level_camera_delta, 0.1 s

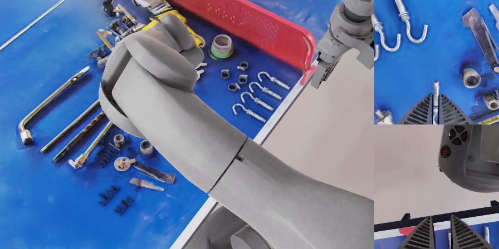R 327 978 822, -10 99 8, -68 -1 -73, 27. L -61 1009 718, -13 97 21, -86 0 -51, 8. Camera 1055, 0 82 57, 100 0 0

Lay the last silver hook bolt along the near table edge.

R500500500500500500501 L533483504501493500492
